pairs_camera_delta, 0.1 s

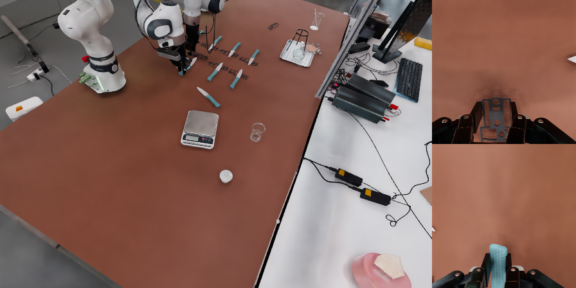R -185 -401 1274, 3 57 82, -90 -35 27, 22. L -149 -563 1416, -12 60 79, 45 -68 58, 41. Camera 848, 8 -59 -81

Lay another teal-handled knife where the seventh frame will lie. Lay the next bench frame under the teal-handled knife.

R: position x=-1 y=+0 z=-3 rotation rx=-0.3 ry=+0.1 rz=-0.2 grip=-22 | L: position x=-2 y=+11 z=-7 rotation rx=+0.0 ry=-0.3 rz=-0.5 grip=-40
